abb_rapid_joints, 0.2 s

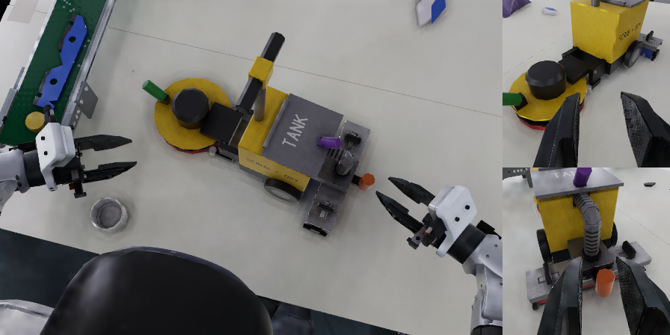R joints -12 -56 14 24 47 -16 64, 277 -186 125, 48 84 -26, 86 -50 -1, 23. L joints 1 64 -15 14 -52 -24 -60, 242 185 128, 48 -84 -26, -87 -50 1, 30. Camera 83 -36 761, 27 7 -96, 24 -97 0
T_ROB_R: MoveAbsJ [-12.4,-56.2,14.2,23.7,47.2,-15.8,64.5], vmax, fine, tool0;
T_ROB_R: g_MoveTo 23.3;
T_ROB_L: MoveAbsJ [1.0,63.8,-15.5,13.9,-52.2,-23.8,-59.8], vmax, fine, tool0;
T_ROB_L: g_MoveTo 29.9;

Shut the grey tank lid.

Stop;
